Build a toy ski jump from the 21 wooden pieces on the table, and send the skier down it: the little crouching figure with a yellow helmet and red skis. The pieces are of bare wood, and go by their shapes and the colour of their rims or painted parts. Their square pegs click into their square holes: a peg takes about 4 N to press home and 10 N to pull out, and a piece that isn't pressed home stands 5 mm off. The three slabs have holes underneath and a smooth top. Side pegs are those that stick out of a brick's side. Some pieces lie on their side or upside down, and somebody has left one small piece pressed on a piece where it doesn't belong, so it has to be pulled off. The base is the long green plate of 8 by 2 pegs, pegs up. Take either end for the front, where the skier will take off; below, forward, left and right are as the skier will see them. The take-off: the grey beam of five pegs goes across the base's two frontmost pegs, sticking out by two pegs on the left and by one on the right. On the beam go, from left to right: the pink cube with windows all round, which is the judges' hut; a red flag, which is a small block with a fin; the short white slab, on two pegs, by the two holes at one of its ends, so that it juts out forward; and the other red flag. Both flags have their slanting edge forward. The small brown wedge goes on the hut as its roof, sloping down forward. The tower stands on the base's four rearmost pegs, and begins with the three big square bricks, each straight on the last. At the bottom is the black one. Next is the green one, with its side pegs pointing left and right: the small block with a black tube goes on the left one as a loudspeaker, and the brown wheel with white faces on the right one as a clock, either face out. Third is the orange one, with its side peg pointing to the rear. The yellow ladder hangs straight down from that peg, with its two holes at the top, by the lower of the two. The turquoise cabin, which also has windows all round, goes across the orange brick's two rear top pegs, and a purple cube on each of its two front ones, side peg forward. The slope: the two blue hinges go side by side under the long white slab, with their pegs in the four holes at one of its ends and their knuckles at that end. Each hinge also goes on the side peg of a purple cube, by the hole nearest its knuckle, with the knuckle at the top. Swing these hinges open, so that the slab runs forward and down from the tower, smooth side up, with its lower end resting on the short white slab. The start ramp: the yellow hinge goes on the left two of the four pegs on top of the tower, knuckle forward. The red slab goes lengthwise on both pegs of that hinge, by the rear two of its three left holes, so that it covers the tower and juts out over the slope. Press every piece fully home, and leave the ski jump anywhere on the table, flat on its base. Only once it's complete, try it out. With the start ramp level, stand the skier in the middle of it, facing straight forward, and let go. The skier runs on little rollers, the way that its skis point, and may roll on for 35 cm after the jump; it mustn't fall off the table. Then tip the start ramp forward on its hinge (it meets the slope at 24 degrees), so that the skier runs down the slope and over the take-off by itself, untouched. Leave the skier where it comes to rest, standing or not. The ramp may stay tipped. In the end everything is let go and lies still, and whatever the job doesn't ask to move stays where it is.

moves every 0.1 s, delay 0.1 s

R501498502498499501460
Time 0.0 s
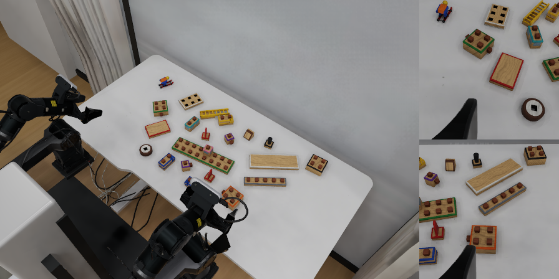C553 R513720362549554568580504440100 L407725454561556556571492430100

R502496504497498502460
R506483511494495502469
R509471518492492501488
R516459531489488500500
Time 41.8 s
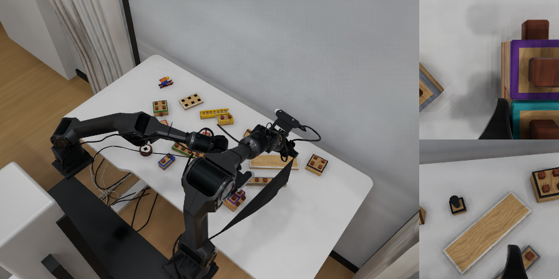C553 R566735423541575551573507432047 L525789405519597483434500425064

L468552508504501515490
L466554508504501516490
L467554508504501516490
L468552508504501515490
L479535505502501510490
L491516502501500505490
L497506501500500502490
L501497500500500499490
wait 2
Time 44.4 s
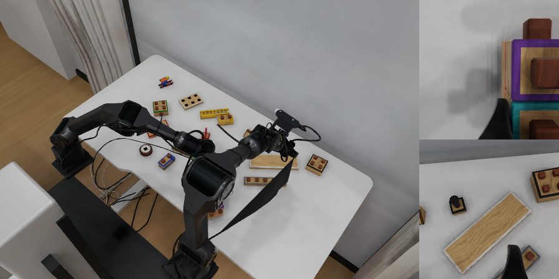C553 R566735423541575551573507432047 L507786395508597477407499464064

L503497498
L504495498
L504495498
L504495498
L503495498
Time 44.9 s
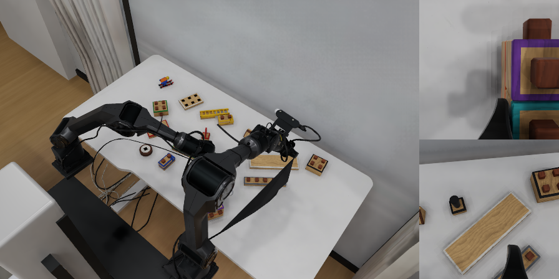C553 R566735423541575551573507432047 L507787395508597477407499464064

L503496499
L501498500
hold
hold
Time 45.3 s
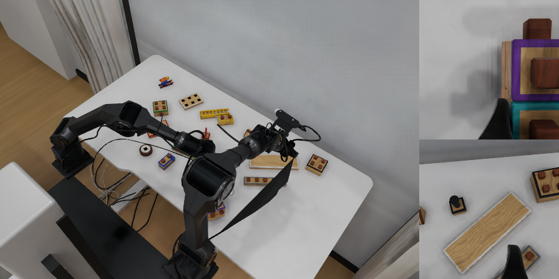C553 R566735423541575551573507432047 L508786395509597476407500464064

hold
L500503501
L500507501
L500509501
L500510501
L500508501
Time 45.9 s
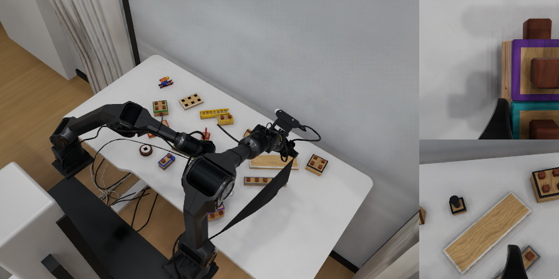C553 R566735423541575551573507432047 L508787395508597476407499465064

L501507501
L501505501
L501505501
L500504502
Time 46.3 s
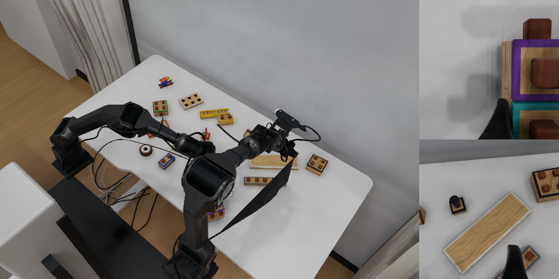C553 R566735423541575551573507432047 L508788395508597476406499465064

L500504501
L500504501
L500503501
L500503501
L499503501
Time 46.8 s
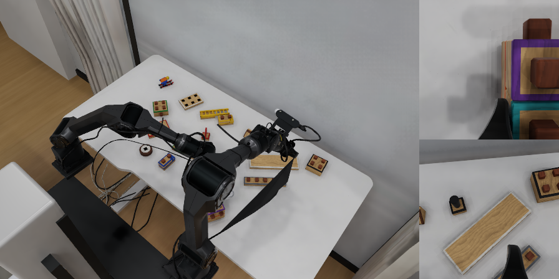C553 R566735423541575551573507432047 L508789395509597476407499464064

L499502501
hold
hold
hold
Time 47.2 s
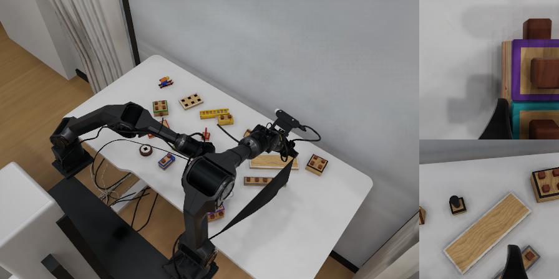C553 R566735423541575551573507432047 L508789395509597476407499464064

R500500500500500500494 L500500500500500500523
R500500500500500500494 L500500500500500500523
L500500500500500500519
hold
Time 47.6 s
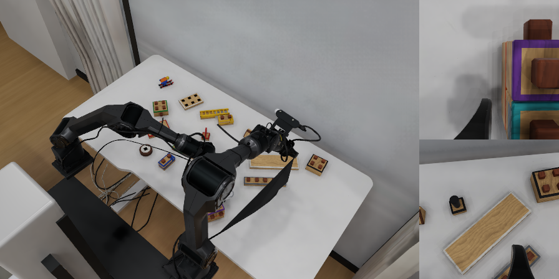C553 R566735423541575551573507432041 L508789395509597476407499464084

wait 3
L499493502
L499486504
L497473509499497501500
L495462514499494502500
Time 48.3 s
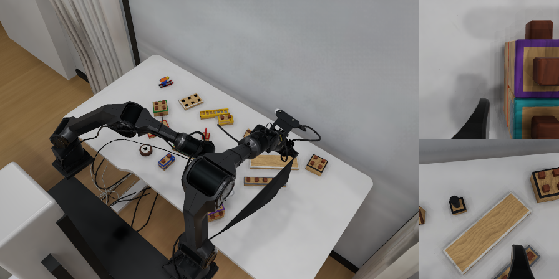C553 R566735423541575551573507432041 L509787395510596475407500464085

L493467521495481506500
L493476526492468509500
L493488528489459512500
L494494529488455513500
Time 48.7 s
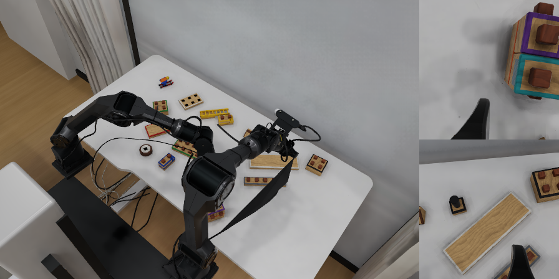C553 R566735423541575551573507432041 L508777402511595472417494445085

L495496528487453514500
L497497526487453513500
L498497525487453512500
L497498525487453512500
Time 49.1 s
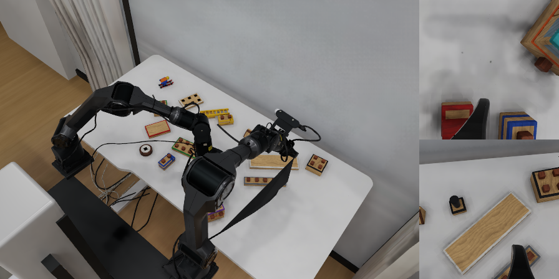C553 R566735423541575551573507432041 L506776412512593467457475413085

L497499526487453512500
L497499527487453512500
L497499527487453513500
L496499528487453513500
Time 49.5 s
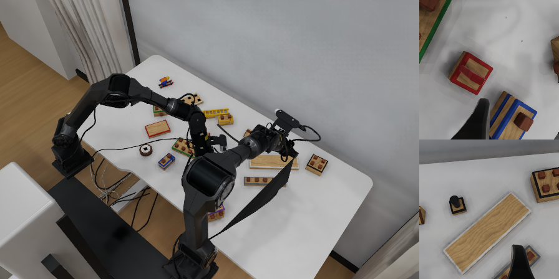C553 R566735423541575551573507432041 L504776421518591463510460409085

R498503504498497500500 L495500528486454513500
R495505508496494499500 L494500528486454513500
R489512516491486498500 L493501528486454513500
R483520523487480498500 L492501528486454513500
